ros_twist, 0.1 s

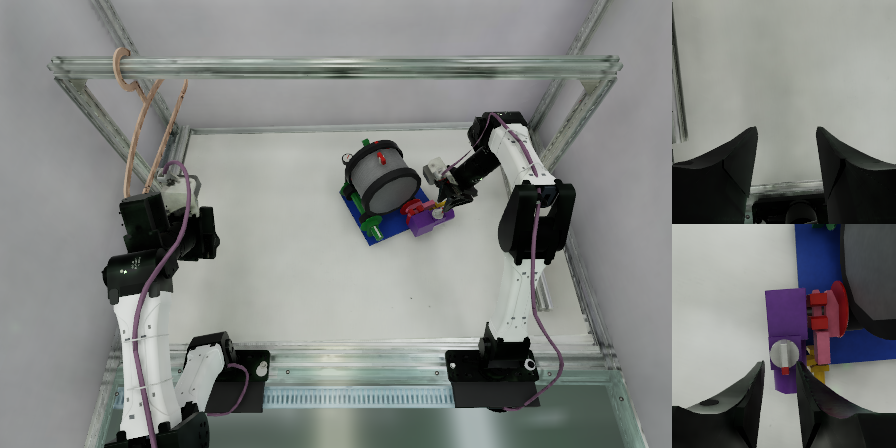R 369 -227 141, -20 62 -76, 94 33 2, 27. L 218 312 271, 74 -7 -67, -9 -100 1, 48. Camera -167 16 969, 51 3 -86, -1 -100 -4

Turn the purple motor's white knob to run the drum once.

right_twist: {linear: {x: -0.002, y: 0.005, z: 0.003}, angular: {x: 0.00, y: 0.00, z: 0.00}}
right_gripper: {position: 0.027}
left_twist: {linear: {x: 0.000, y: 0.000, z: 0.000}, angular: {x: 0.00, y: 0.00, z: 0.00}}
left_gripper: {position: 0.049}
